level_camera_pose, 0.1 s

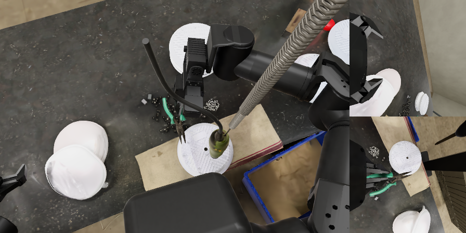R 26 834 259, -13 93 -34, -99 -12 6, 13. L -471 823 104, 12 59 80, 99 -2 -13, 107. Camera 953, 0 96 27, 100 0 0
R506709315487593466401488506013 L382706276512559580599498487107

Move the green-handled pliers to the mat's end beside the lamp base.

R529717318487593466401489508000
